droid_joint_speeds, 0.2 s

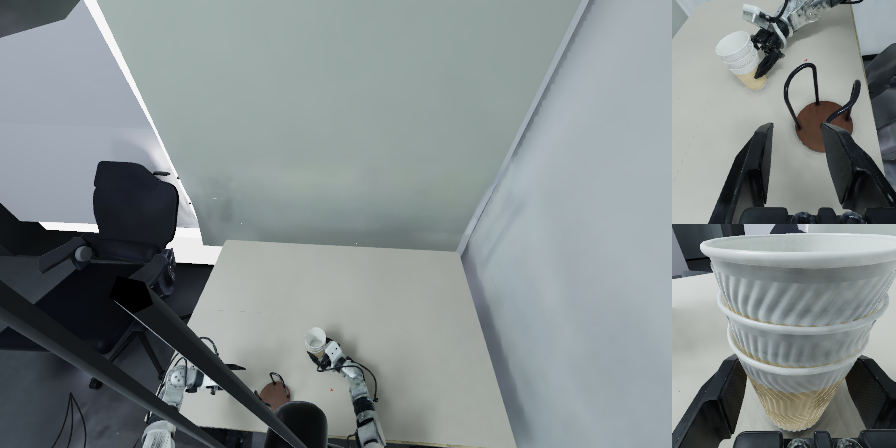R joints -40 -9 15 37 14 -6 36, 377 19 50, 59 79 -16, 80 -60 -1, 64. L joints -5 99 -17 17 -69 -36 -80, 225 222 172, 21 -84 -50, -96 -10 -25, 35. Camera -46 -65 1106, 71 3 -71, 5 -100 1

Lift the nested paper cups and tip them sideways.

[-0.01, 0.01, 0.00, 0.06, 0.01, -0.07, 0.01, 0.25, 0.00, 0.00, 0.00, 0.00, 0.00, 0.00, 0.00, 0.56]
